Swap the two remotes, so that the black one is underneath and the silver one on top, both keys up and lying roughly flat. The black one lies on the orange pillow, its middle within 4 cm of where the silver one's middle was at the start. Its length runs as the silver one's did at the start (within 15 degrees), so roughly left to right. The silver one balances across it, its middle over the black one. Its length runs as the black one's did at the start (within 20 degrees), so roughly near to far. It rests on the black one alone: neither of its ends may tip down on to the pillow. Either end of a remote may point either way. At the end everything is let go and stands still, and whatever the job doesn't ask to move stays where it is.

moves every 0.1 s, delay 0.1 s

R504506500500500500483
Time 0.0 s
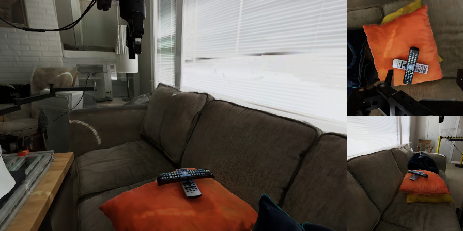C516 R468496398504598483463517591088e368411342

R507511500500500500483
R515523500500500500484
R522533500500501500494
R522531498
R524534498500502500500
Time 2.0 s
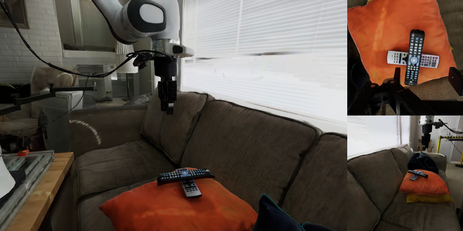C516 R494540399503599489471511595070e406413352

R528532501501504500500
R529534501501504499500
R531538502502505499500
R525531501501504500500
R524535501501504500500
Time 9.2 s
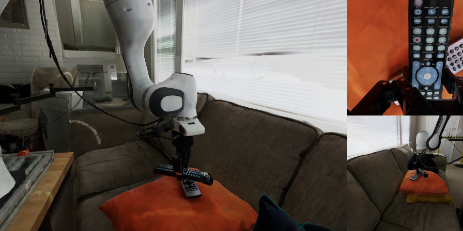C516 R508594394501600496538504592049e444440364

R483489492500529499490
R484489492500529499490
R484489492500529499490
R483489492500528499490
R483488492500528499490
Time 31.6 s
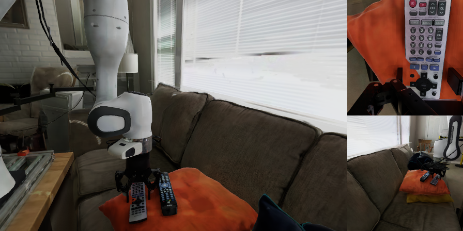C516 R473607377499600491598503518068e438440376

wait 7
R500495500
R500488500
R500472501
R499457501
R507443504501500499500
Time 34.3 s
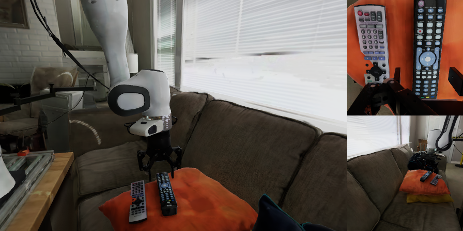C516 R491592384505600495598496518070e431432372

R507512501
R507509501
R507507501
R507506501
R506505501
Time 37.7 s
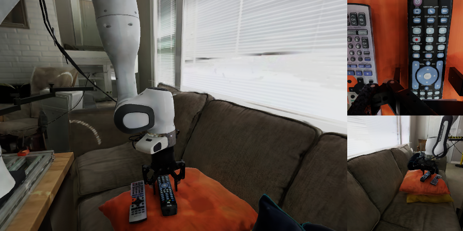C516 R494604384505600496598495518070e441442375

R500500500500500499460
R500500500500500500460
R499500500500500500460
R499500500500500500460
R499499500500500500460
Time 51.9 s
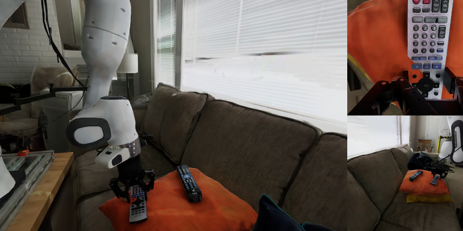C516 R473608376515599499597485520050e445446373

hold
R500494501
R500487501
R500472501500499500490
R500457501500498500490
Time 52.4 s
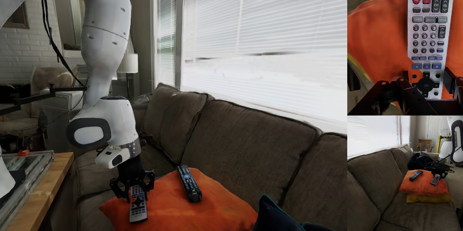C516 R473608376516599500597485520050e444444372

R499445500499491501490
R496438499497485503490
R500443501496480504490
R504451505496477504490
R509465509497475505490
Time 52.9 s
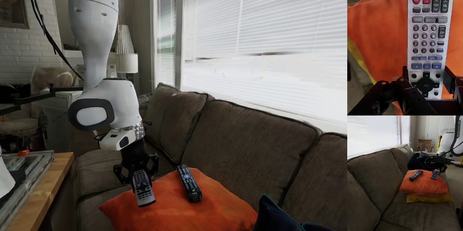C516 R477594378516599501592485536050e435432368

R513478510497474505490
R517487509496474505490
R521493508496474504490
R522495508496475504490
R522497509496475505490
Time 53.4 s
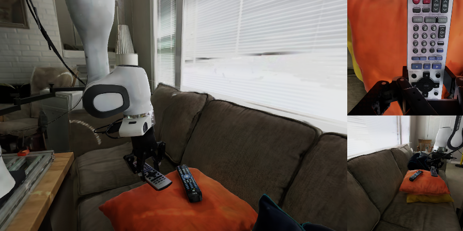C516 R483587383512599503575489565050e430427364

R521498510496474505490
R522500512496474505490
R521501512496474505490
R521501512496474505490
R522501513495474505490
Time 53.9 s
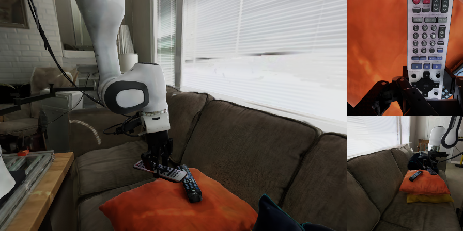C516 R491586387509600502549494587050e432428361

R522501513495474505490
R523501514495474504490
R524502514496474505490
R526502515496474505490
R528502515496474505490
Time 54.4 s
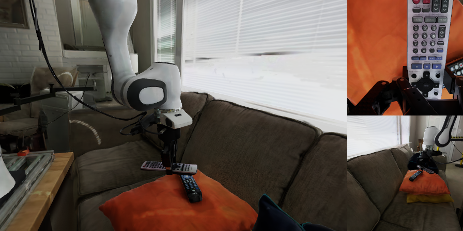C516 R498586392506600501520498598050e436430359

R532503517496475504490
R531504517496478504490
R525504515496483504490
R519510512497488504490
R513513509497492503490
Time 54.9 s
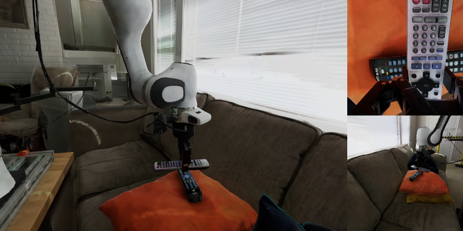C516 R510587397503600499489502599050e442436359

R509515507497494503490
R506515506497496503490
R505512505497497503490
R503507505497498503490
R502506504498498502490
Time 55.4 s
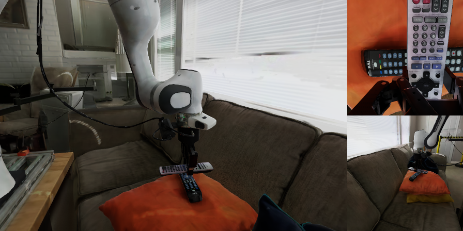C516 R513592399503600498482502598050e446441360

R500506503498499502490
R499508503498499502490
R498508502498499502490
R499505502
R500503502
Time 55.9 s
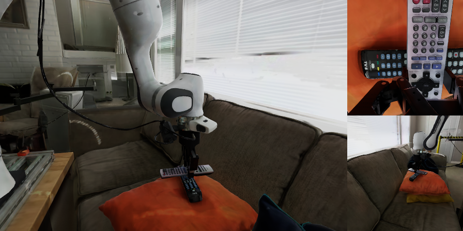C516 R514595399502600498481502598050e448443360

R500500502
R500499502
R499499502
R499499502
R499499502
R499499502
R499499502
R499499502
R498500501
hold
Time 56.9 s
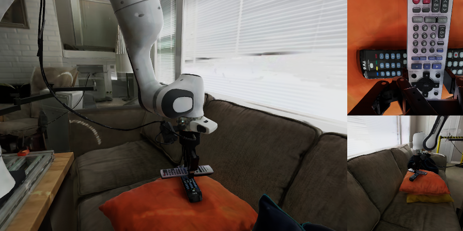C516 R514595400501600498481503598050e448444361

hold
hold
hold
hold
hold
hold
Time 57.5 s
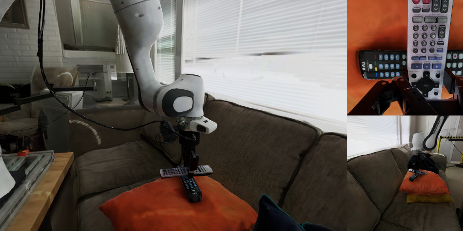C516 R513595400500600497480503598050e448444361

hold
hold
hold
hold
hold
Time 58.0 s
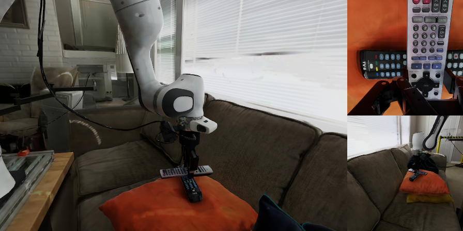C516 R514595400501600496480504598050e448444361

hold
R502502501498501498490
R504504501496502497490
R504504501497501497490
R503507502498501498490
R502508501
R502510499
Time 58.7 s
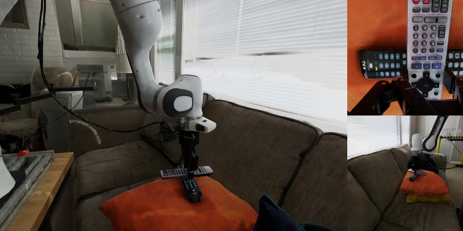C516 R514596400502600493482507598050e448445364

R502511499
R503511500
R503511501
R503511502
R502513502
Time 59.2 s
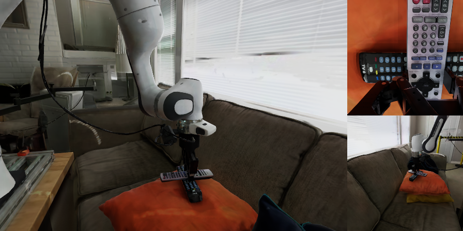C516 R514599399502600492482508598050e449446365

R502515502
R500500500500500500490
R500500500
hold
hold
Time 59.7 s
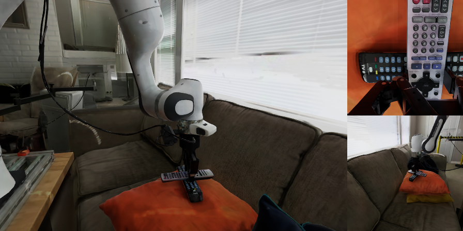C516 R515599400502600492482508598050e449447366

R499500499500500500520
R499500499500500500520
R499500499500500500520
R499500499500500500514
R499500499500500500506
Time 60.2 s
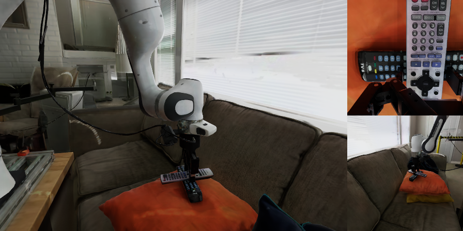C516 R515599400502600492482508598067e449447366

hold
hold
hold
hold
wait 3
R498496500500500500517
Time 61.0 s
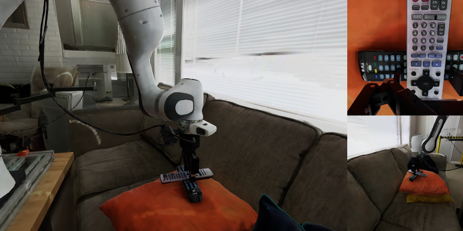C516 R515599400502600492482509598070e449447365

R498492501500500500517
R498482501500500500516
R498473501500500500507
R497459502
R494449503
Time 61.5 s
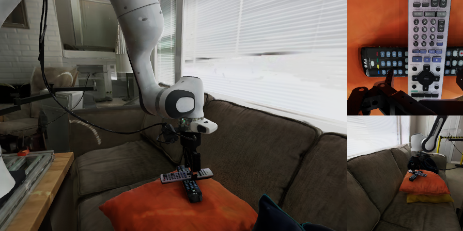C516 R516596400503600491482509598087e447445365

R492439503
R490434503
R489438502
R488444502
R488459502502499502500
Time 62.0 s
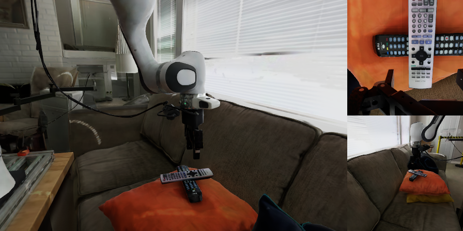C516 R517578401504599490483511598087e440435362

R489471502502498502500
R490484502503498503500
R491492502503498503500
R492496502503498502500
R493497503502498502500
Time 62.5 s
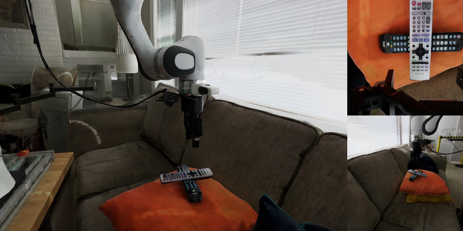C516 R516568400503599490484511598087e434429359

R493497504502498502500
R494496504502498502500
R494496504502498501500
R495496504503498501500
R495496504503498501500
R495496504503498501500
R495496505503498501500
R495496505503498501500
R496496504
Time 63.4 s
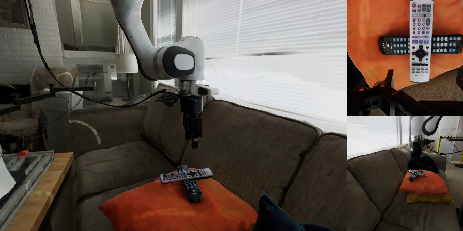C516 R515568400503599490483510598087e434429359

R496497503
R497497503
R498497502
R498498502
R498498502
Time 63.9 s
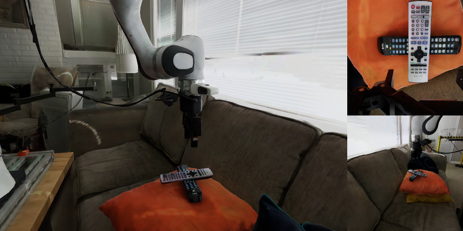C516 R514567400502600491482509598087e434428359

R499499502
R499499503
R499499503
R499499503
R499499502
R499499502
R500499502
R500499502
R500499502
R500499502
R500499502
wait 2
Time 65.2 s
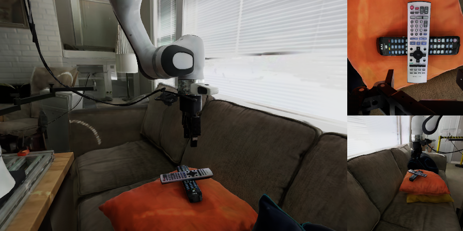C516 R514567401502600492482509598087e434428359

hold
hold
hold
hold
hold
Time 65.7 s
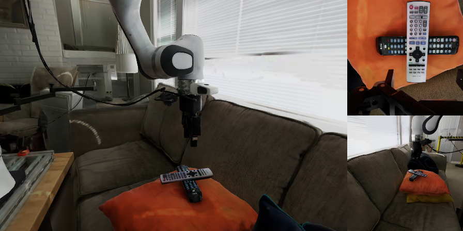C516 R514567401502600492482508598087e433428359

done
